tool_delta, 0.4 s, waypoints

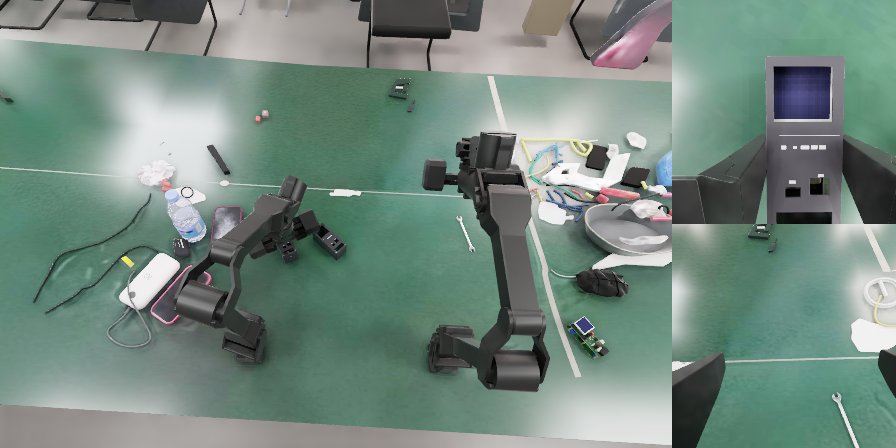R 281 635 499, 5 63 78, 100 0 -6, 86. L -134 870 440, -9 97 22, 90 -2 44, 37. Camera 921, 1 87 49, 100 -1 0

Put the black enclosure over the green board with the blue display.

R500500499500500500500 L498500504501500500494
